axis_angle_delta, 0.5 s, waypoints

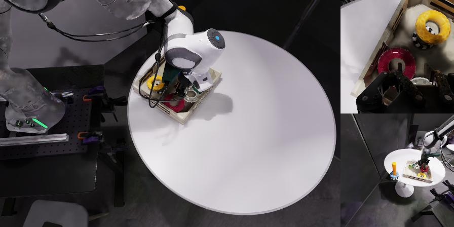R 532 55 51, -33 9 -94, 26 96 0, 52. Camera 469 -437 826, 4 45 -89, 100 -8 0

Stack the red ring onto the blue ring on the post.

position: 0.0 0.1 -3.0; rotation: -0.47 0.51 -0.72 0.4; gripper: 5.2
